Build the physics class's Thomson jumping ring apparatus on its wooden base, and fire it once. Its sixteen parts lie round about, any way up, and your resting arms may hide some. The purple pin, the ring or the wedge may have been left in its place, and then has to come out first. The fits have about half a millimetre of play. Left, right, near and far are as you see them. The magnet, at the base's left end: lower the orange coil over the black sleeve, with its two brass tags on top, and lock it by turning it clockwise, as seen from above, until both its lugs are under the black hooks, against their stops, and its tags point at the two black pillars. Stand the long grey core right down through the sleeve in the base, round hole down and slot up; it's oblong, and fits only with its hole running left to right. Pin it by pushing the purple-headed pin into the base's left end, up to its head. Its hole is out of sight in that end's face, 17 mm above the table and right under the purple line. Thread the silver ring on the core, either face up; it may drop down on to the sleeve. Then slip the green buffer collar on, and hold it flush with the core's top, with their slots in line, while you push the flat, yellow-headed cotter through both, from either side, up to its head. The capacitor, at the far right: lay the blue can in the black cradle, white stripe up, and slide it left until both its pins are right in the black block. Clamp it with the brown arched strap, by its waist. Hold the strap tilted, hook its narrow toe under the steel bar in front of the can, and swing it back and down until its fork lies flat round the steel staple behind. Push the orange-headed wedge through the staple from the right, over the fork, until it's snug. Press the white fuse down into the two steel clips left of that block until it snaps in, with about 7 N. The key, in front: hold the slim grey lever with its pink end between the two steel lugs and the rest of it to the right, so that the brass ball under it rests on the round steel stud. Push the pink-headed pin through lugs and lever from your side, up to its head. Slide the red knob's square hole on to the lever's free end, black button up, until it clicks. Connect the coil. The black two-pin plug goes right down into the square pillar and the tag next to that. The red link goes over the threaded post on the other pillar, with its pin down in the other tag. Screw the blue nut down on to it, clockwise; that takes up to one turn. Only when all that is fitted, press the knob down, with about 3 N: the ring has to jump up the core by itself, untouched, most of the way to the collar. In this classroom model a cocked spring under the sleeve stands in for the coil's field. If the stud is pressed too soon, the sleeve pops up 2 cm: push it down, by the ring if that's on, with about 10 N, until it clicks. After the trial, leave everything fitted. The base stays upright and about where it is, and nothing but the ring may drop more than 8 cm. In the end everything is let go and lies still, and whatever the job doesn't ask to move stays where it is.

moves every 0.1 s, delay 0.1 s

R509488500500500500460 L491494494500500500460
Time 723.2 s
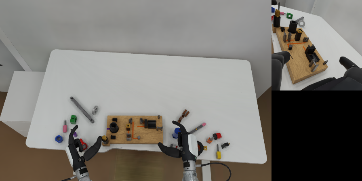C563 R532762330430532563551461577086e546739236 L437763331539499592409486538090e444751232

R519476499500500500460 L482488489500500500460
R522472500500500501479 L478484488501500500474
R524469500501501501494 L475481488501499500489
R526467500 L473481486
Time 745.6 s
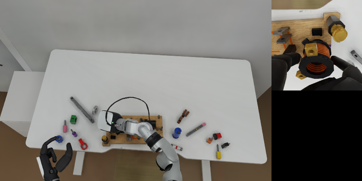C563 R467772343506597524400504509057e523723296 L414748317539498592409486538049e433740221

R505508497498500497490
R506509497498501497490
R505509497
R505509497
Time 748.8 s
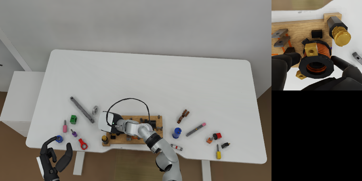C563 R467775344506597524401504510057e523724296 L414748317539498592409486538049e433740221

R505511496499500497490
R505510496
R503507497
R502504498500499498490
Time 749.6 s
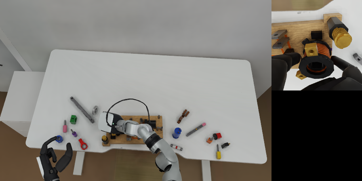C563 R467776343506597523401504510057e522724296 L414748317539498592409486538049e433740221

hold
hold
hold
hold
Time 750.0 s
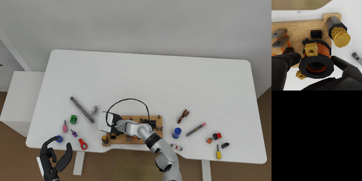C563 R466775344506597524400504509057e522724296 L414748317539498592409486538049e433740221

R502504499
R503506498499500498490
R503506498
R505507498
R506508497499500497490
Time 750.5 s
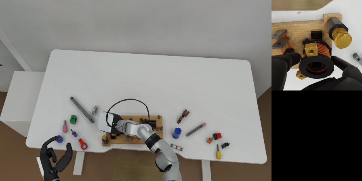C563 R467776343506597524401504510057e522724296 L414748317539498592409486538049e433740221

R505508497499500497490
R505509497498500497490
R505509497498500497490
R505510497499499497490
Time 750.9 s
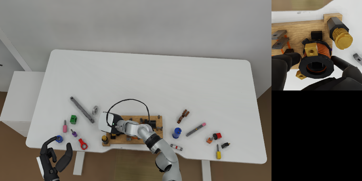C563 R467777344506597523401504510057e522724296 L414748317539498592409486538049e433740221

R505509496499499497490
R505509496499499497490
R505510496499500497490
R505510496499500497490
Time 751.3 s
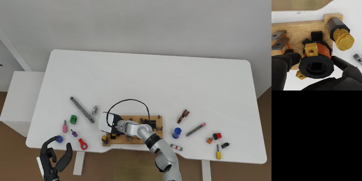C563 R467777344506597524401504510057e522725296 L414748317539498592409486538049e433740221

R505510496499500497490
R503507497499499498490
R502504498
R502504498
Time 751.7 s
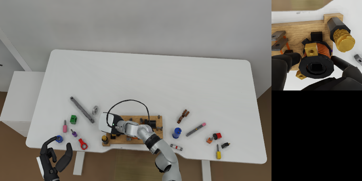C563 R467778344506597524401504510057e522725295 L414748317539498592409486538049e433740221

R500501499500499499490
R499499500501499500490
R499499500
hold
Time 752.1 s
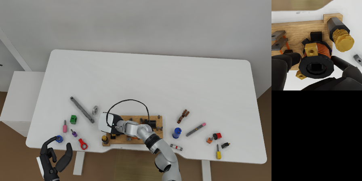C563 R466777344506597524401504510057e522725296 L414748317539498592409486538049e433740221

hold
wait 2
R502502499
R503505498499500499490
R503505497
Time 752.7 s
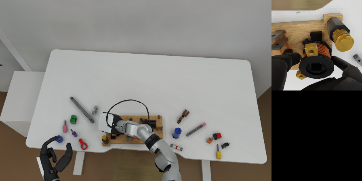C563 R467778344506597524400504509057e522725296 L414748317539498592409486538049e433740221

R505507497498500498490
R506508496498500497490
R506509496498500497490
R505508496498500497490
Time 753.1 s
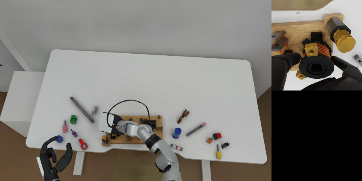C563 R467778344506597524401503509057e522725296 L414748317539498592409486538049e433740221

R505509496498500497490
R505510496498500497490
R505510496498500497490
R506510496498500497490
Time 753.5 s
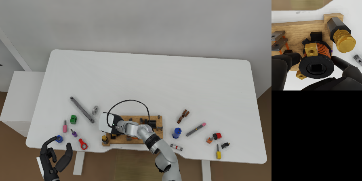C563 R467778344506597524400503509057e522725296 L414748317539498592409486538049e433740221

R506511495498500497490
R500500500500500500490
hold
hold
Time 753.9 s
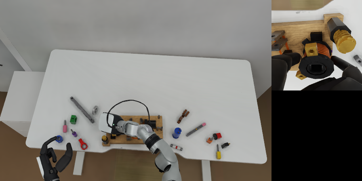C563 R467778344505597524400503509057e522725295 L414748317539498592409486538049e433740221

hold
R501502499500502500490
R501502500500504500490
R500502500500510499490
R500502500499514499490
R502502502499518499490
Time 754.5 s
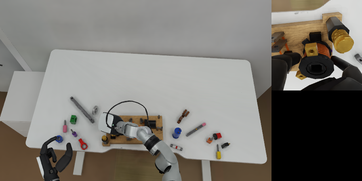C563 R466778344508597524402504518057e522727294 L414748317539498592409486538049e433740221

R501502502499518500490
R503502503500519499490
R503502503500519499490
R503502503501516499490
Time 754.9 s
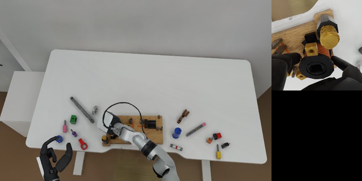C563 R466778344513597521407504538057e520731291 L414748317539498592409486538049e433740221

R504502503501513499490
R504502503501511499490
R504502503501510498490
R504502503501510498490
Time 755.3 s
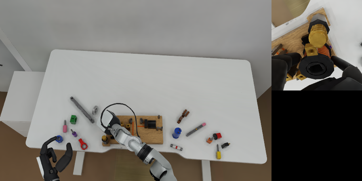C563 R465778344515597519413504550057e517733289 L414748317539498592409486538049e433740221

R504502503501510498490
R504502503502510498490
R504502503502510498490
R504502503502509497490
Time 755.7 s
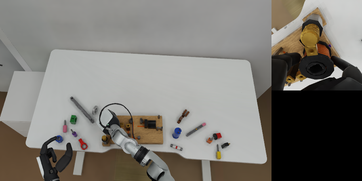C563 R465778344517597516420504559057e514734288 L414748317539498592409486538049e433740221

R505502503502508497490
R505502503502508497490
R505502503502508497490
R505502503502508497490
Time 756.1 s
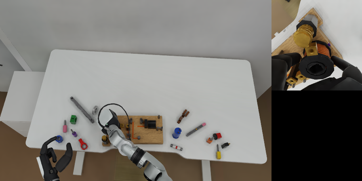C563 R465778344518597515426504567057e511734287 L414748317539498592409486538049e433740221

R505502503502508497490
R500500500500500500490
R500500500500500500490
R498500499
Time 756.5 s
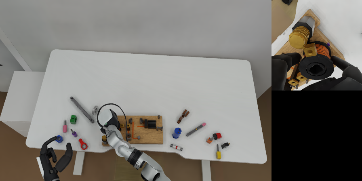C563 R465778344518598513428504569056e509734287 L414748317539498592409486538049e433740221

R501500500
hold
hold
R500500500502499498540
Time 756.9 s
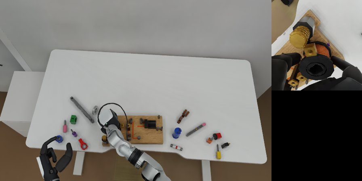C563 R465778344518598512429504570057e510734287 L414748317539498592409486538049e433740221

R500500500502499498540
R501500500501499499526
R499501498500499499507
R499501498
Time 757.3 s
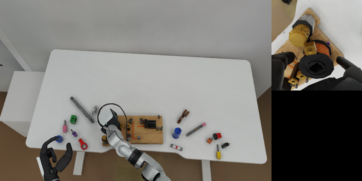C563 R465778344519597514429504570082e510734287 L414748317539498592409486538049e433740221

hold
hold
hold
R500496500 L501503501498503507500
R500492499 L502507502496507514500
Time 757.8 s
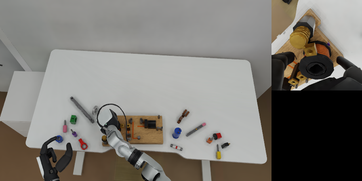C563 R465778344520597513428505570082e510734287 L414748317540499592409485539049e432739221

R499485499 L503511503494509519488
R497480500 L502510503495509520488
R505478505501502501500 L502510503495509521500
R515479509501505501500 L501509504495509521500
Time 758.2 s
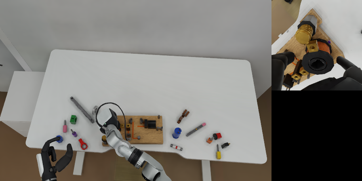C563 R465773343521597514429505570082e511733288 L416752318549516586420468551038e428738223

R523478511500507503500 L502509504495509521500
R527477510499509506500 L501509504496509520500
R529477508500510508500 L501509504496509520500
R532481506499512509500 L500509504496509520500
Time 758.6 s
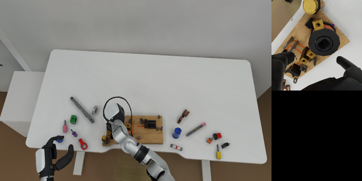C563 R477766347519598511438503578082e518733289 L417756319553535577440452564038e423737226

R534484504500512509500 L500508504495509520500
R536486505501513509500 L499508504496509520500
R537488504502512508500 L499507504496509520500
R538489504502512507500 L499507505496509520500
